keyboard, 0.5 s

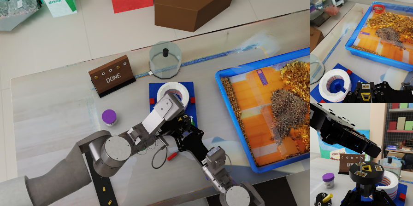R 73 840 249, -59 -1 81, 81 0 59, 20. L 80 757 253, 69 52 50, 59 0 -81, 17. Camera 985, 0 93 36, 100 0 0

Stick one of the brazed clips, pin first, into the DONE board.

R> x20 L> d4 f7 w3 x1
